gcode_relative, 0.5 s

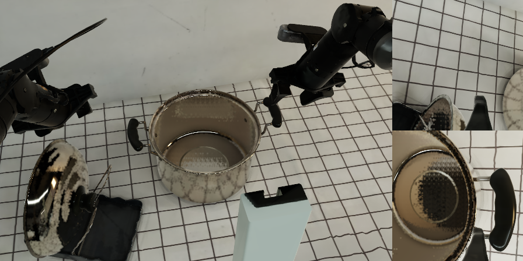R 385 -227 199, 27 25 -93, 0 -96 -26, 60. L 400 177 229, 54 -26 -80, 6 -93 35, 50. Camera -178 78 813, 64 -14 -76, -21 -98 0

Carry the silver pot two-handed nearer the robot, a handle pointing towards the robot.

T1 G91 G1 X0.0 Y0.0 Z0.0 A0.0 B0.0 C0.0 S58.6
T2 G91 G1 X-25.5 Y-68.9 Z-31.1 A21.5 B-4.2 C-2.5 S55.2
